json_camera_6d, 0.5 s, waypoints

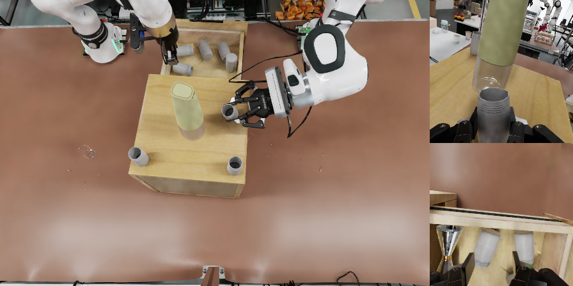R -139 -310 893, 5 14 99, -7 -99 14, 54. L 41 -87 739, -91 23 35, -20 -97 10, 41. Camera 1046, -2 -34 -94
{"right": {"position": [-0.139, -0.310, 0.893], "rotation": [-0.996, 0.078, 0.042, -0.071, -0.987, 0.141], "gripper": 0.054}, "left": {"position": [0.041, -0.087, 0.739], "rotation": [-0.363, -0.023, -0.932, -0.204, -0.974, 0.103], "gripper": 0.041}}

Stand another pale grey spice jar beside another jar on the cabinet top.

{"right": {"position": [-0.124, -0.350, 0.931], "rotation": [-0.996, 0.084, 0.001, -0.084, -0.986, 0.144], "gripper": 0.054}, "left": {"position": [0.048, -0.041, 0.703], "rotation": [-0.216, -0.232, -0.949, -0.156, -0.951, 0.268], "gripper": 0.001}}
